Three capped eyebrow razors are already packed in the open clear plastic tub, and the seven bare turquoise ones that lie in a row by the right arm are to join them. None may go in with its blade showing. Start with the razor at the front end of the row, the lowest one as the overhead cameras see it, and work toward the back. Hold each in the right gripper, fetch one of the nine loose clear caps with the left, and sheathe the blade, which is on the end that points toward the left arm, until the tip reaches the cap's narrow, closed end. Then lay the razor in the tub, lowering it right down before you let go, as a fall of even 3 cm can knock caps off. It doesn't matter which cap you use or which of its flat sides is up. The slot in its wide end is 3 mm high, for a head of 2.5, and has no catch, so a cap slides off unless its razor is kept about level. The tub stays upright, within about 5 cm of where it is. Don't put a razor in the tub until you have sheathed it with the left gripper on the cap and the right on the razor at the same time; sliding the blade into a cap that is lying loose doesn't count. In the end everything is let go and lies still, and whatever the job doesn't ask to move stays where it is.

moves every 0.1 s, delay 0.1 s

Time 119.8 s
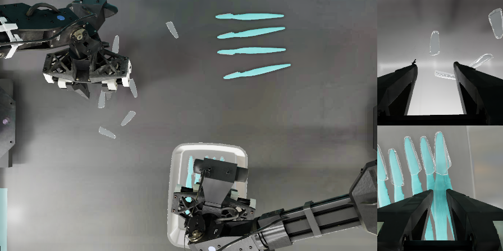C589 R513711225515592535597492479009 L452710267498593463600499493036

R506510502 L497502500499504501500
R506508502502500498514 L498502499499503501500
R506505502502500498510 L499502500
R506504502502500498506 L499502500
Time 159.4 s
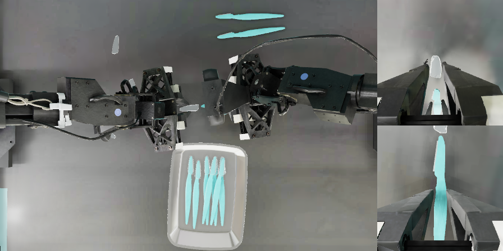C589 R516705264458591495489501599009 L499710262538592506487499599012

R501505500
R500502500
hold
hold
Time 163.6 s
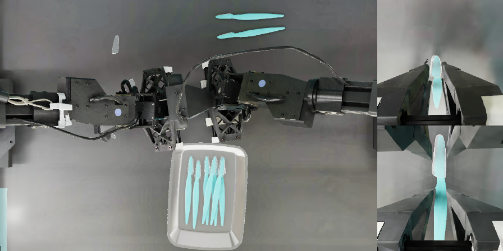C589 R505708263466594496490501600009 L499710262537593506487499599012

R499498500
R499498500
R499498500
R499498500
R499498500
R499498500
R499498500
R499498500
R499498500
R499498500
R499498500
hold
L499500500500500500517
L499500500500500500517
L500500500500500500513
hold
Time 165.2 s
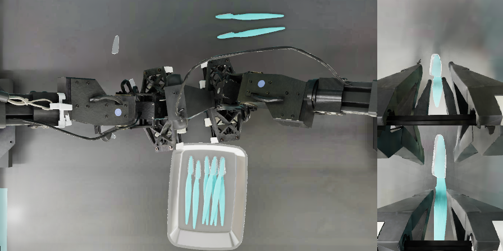C589 R504707263465594496490501600009 L499710262538592506487499599027

R502501501
R502501501
R502501501
L496500500
L493499499
R503496501 L484498498
R504491500 L478497498
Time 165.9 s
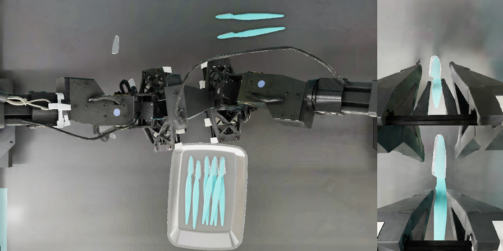C589 R504707263465594496490501600009 L497710262537593506486499599027

R505482497500505500492 L472496498500498500500
R506476494501510500492 L468496497500496500500
R503477488501515500492 L473498499500491500500
R500480483501517500492 L479499501500487500500
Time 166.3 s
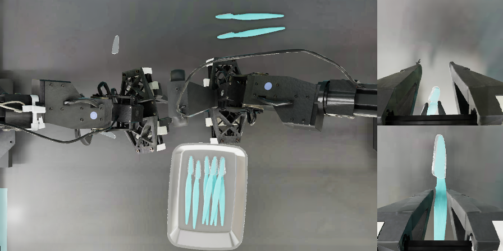C589 R506700262465594500504502600009 L488708262538592508480500598027

R498484482501518500492 L484502503501485501500
R496484484502519500492 L488503504501485501500
R495486485502519501492 L489504504501485501500
R495487485502519501492 L490503505501485501500
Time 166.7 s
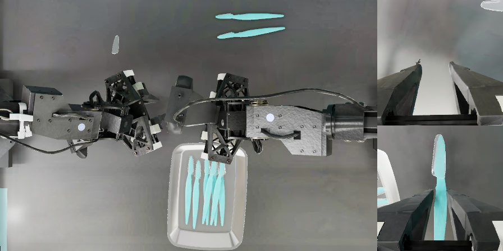C589 R506696256467594509531501595009 L484708263536592515459501591027

R495489485502519501492 L491503505501485501500
R496492485502519501492 L491503505501484502500
R497495484502519500492 L491504504501484502500
R497499485502519499492 L492503505501484501500
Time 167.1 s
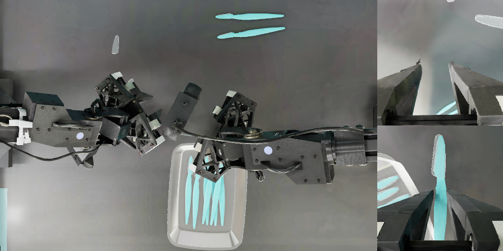C589 R505692251469593518555502584009 L481708265531592522441500580027

R498502485502520499492 L494504505501484501505
R498504485502520499492 L495504505501484501505
R498504485503519499492 L495505505501484502500
R498504485503519499492 L495504504501484502500
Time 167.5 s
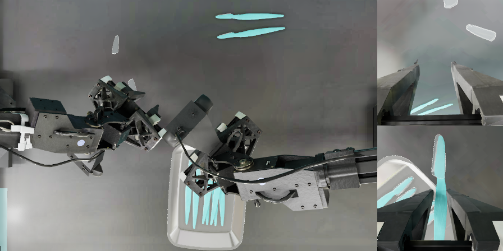C589 R505692245475593526575502566009 L479708267526592528425501566032

R498503485502520498492 L494505505501484502500
R499504485502520498492 L494504505501484501500
R499503486502520499492 L494504505501484501500
R499503486503520499492 L494504505500484501500
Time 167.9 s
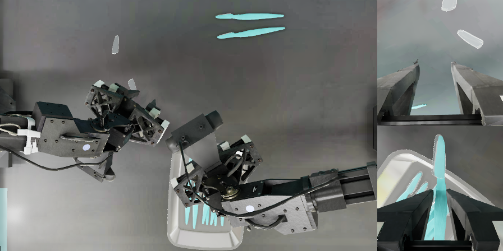C589 R506692240483593532590501543009 L477708269519592533413501548032

R499503486503520498492 L495505504500484501500
R499503485502520498492 L494504505500483501500
R500504485502520498492 L494504505500483502505
R499504485502521499492 L494505505500483502505
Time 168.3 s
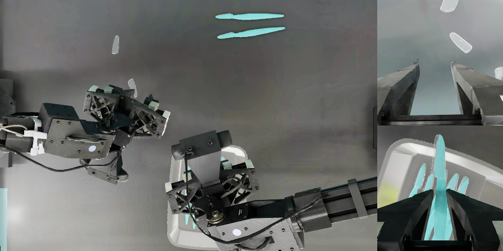C589 R506692235493593536598501517009 L474709270512592536404501529034

R500508485502521499492 L494505505501482502500
R500511484502521499492 L494504505501482501500
R500518485502519498492 L494504505500483501500
R500523486502518498492 L493504505500483501500
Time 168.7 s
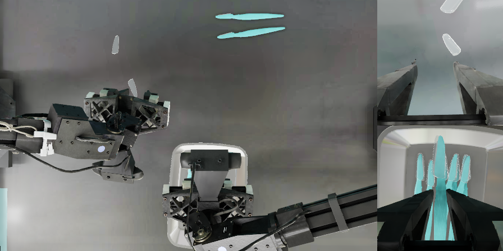C589 R507695229503593537600501490009 L472709271504592538400501509036

R500527491502512498492 L494504507500482501500
R500528495501507499492 L494504508500482501500
R500520498501503499492 L496503507500487501500
R501518500 L495503507500488501500
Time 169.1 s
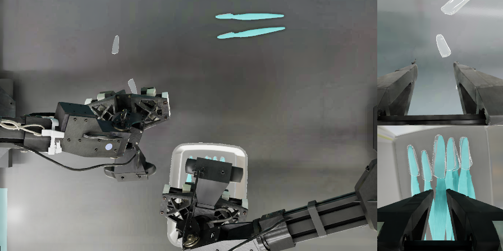C589 R507703226507593536598501478009 L470709272497593538401501490036

R502519502 L495503506500488501500
R503518502 L495504507501489501500
R504517503503500498492 L497503507501490501500
R504516503503500498492 L498503505500491501500
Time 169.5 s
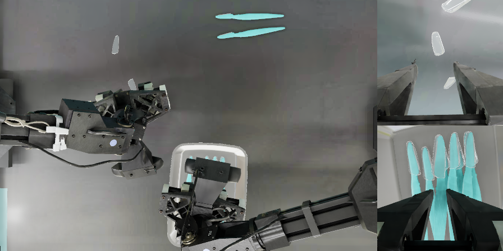C589 R506707225507593536597502478009 L468710273492592537402501478036

R505515503502499497492 L497503505500492501500
R505514503502499497492 L497503505500493501500
R504513504502499498492 L498503506500494501500
R505514504502499498492 L498503505500494501500
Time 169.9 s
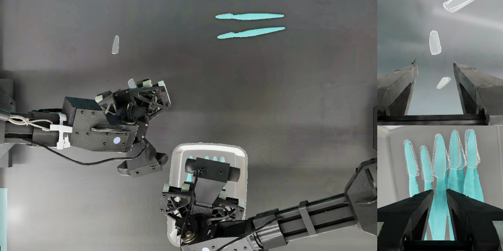C589 R506709225507593536597502478009 L468710273489593536404500471036

R504512504503500498492 L498503505500495501500
R505510504503500497514 L498502504500497501500
R504507504503499498510 L499502504
R504506504502499498507 L499503504
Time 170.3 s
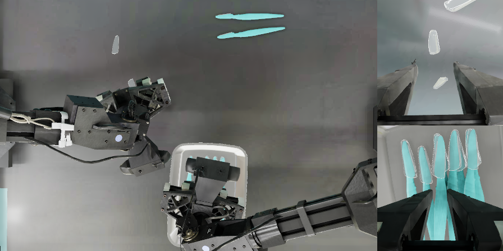C589 R506711225507593536597501478018 L467710273488593536405500468036

R504505503502499498500 L499502505
R504505503502499498500 L499502504
R504504503502499498500 L500502504
R503504502 L500501502
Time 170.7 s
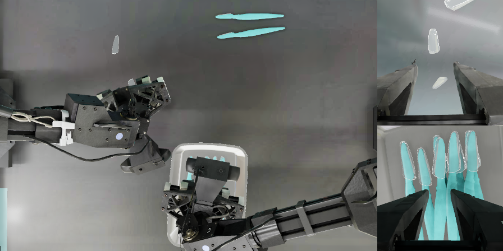C589 R507712226507593537598501478018 L467710274487593535405500467036

R501501501
hold
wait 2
R500495501 L501507499
R500489501 L502513496501499500500
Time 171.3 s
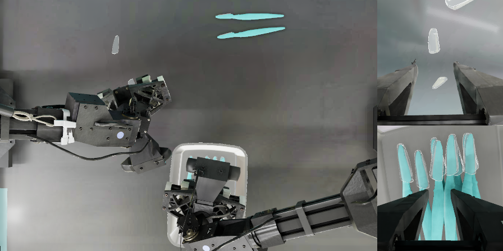C589 R507712226508592538598500478018 L467711274487593536406499467036

R500475502500499500500 L502515496
R499461503 L502514495
R496461501499499503500 L502509495
R495458507498494504500 L500507495
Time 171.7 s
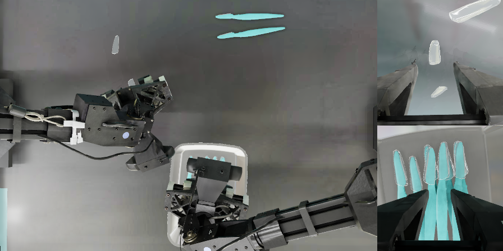C589 R509706227511591539598497480018 L468715275486592536407500465036

R497456515498489504500 L500507495
R499459517498490504500 L499506495
R502472527499487503500 L499506495
R504482534499483502500 L498506495
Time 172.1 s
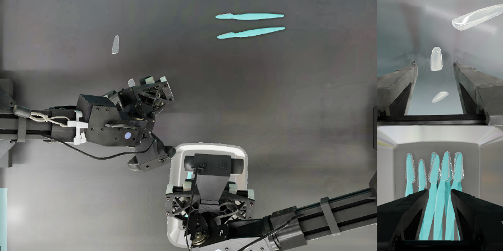C589 R509696231504592539600497495018 L468717275486592536407500465036

R505487538499480503500 L498505496
R505490540499479503500 L498504496
R506492539499479503500 L497504496500502501496
R506493538499479503500 L497503496
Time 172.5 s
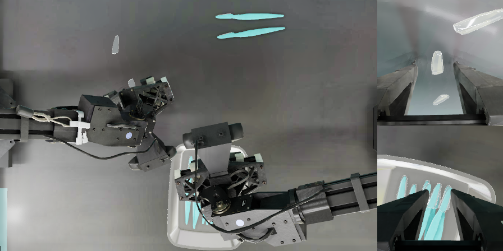C589 R512695243494592538597497524018 L468718274487592536406500465035

R506495539499479503505 L497502495500502501491
R506496538499479503505 L497502496500502501493
R506499539499479503500 L496502496500502501492
R506501538500479503500 L496503496500502501495
